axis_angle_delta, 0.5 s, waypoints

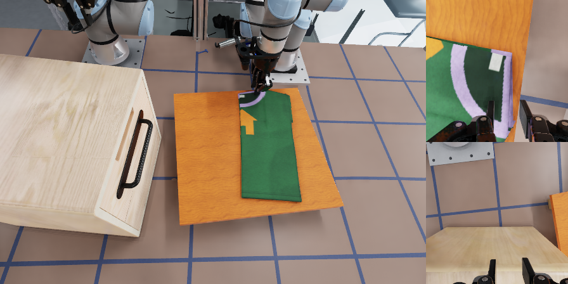R 344 -241 408, 0 0 -100, 7 100 0, 31. L 266 213 128, 0 0 -100, -98 -19 0, 31. Camera 809 14 713, -48 6 -87, 2 100 6

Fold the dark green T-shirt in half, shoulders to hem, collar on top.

right position: 0.1 0.0 0.0; rotation: -0.91 0.41 0.02 0.4; gripper: 3.1
left position: 0.0 -0.1 -0.3; rotation: 0.09 -0.20 0.98 0.5; gripper: 2.8
